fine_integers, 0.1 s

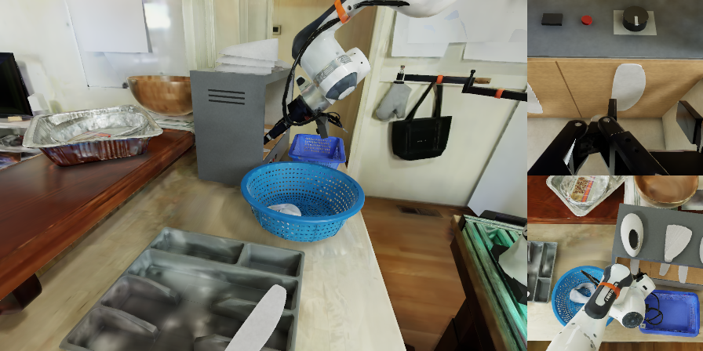R 698 -113 148, 70 12 -70, -15 99 3, 56. Camera 403 608 401, 35 -83 -44, -92 -40 4
69805,-11314,14775,-1632,23456,1047,5568

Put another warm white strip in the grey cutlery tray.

73859,-11638,12574,-1264,23510,492,5556
